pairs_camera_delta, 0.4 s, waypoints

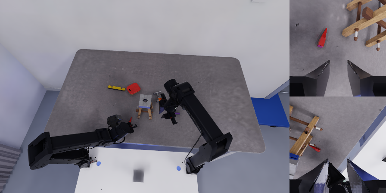R 89 99 840, -36 54 76, 30 84 -45, 27. L -88 179 939, 37 -13 92, 85 -34 -40, 26. Camera 973, 0 -50 -86

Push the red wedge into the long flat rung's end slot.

R: position x=+3 y=+2 z=-6 rotation rx=-7.5 ry=-2.5 rz=+11.9 grip=-1 | L: position x=-15 y=+6 z=+14 rotation rx=+9.8 ry=-14.5 rz=+22.3 grip=-1
